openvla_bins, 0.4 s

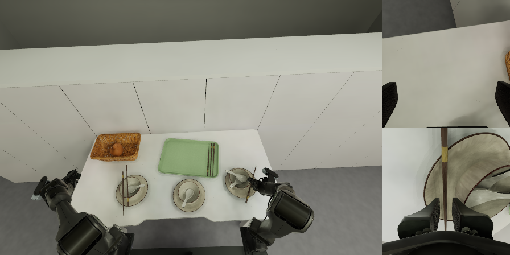R 341 319 917, -21 28 94, -83 -55 -2, 16. L -565 291 794, -36 32 87, 20 -89 41, 99. Camera 987, -3 -65 -76

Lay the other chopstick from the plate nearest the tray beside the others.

128 131 131 128 128 128 40 128 128 128 128 128 128 255
